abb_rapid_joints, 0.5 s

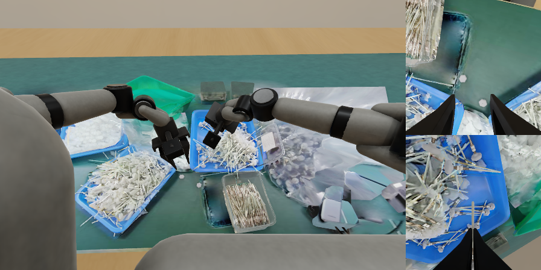R joints -48 27 -62 -90 -55 -6 -51, 577 18 136, 43 24 -87, 33 86 39, 1. L joints -54 48 -65 -84 -8 -50 -71, 410 124 149, -34 -31 -89, -36 92 -19, 36. Torso joints 640. Base. Camera 64 61 621, 70 0 -72, 0 -100 0
T_ROB_R: MoveAbsJ [-48.2,26.8,-62.3,-89.9,-54.9,-6.5,-51.5], vmax, fine, tool0;
T_ROB_R: g_MoveTo 0.8;
T_ROB_L: MoveAbsJ [-54.2,47.8,-64.8,-84.2,-8.3,-50.4,-71.4], vmax, fine, tool0;
T_ROB_L: g_MoveTo 35.8;
Set_torso [640.0];
Set_base [0.0,0.0,0.0];

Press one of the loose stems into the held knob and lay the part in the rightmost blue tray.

T_ROB_R: MoveAbsJ [-43.8,12.3,-52.1,-71.8,-51.6,0.1,-55.3], vmax, fine, tool0;
T_ROB_R: g_MoveTo 0.0;
T_ROB_L: MoveAbsJ [-54.0,46.3,-63.6,-89.8,-29.6,-53.1,-66.0], vmax, fine, tool0;
T_ROB_L: g_MoveTo 36.3;
